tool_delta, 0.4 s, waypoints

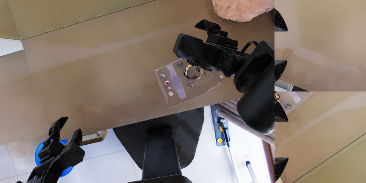R 112 712 43, -27 92 27, 30 -19 94, 68. L -289 781 -242, 5 91 41, 59 30 -75, 54. Camera 855, -7 99 -15, 100 8 0

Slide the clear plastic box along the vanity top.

R506482497513484472489 L461567490488485529485
